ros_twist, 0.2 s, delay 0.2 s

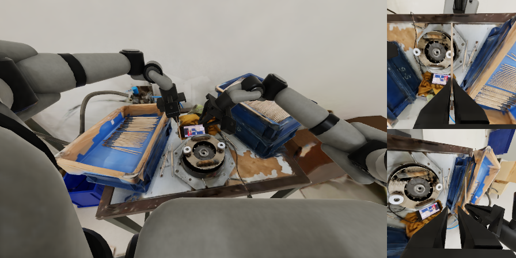R 422 30 276, -5 63 -78, -10 77 63, 20. L 468 129 251, -14 -17 -98, -22 97 -14, 4. Base. Camera 66 60 607, 70 1 -71, 1 -100 0

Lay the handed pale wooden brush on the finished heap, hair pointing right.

right_twist: {linear: {x: 0.013, y: 0.011, z: -0.054}, angular: {x: -0.07, y: -0.07, z: -0.04}}
right_gripper: {position: 0.021}
left_twist: {linear: {x: 0.022, y: -0.085, z: -0.004}, angular: {x: -0.04, y: -0.01, z: -0.14}}
left_gripper: {position: 0.000}
cmd_vel: {linear: {x: 0.000, y: 0.000}, angular: {z: 0.00}}
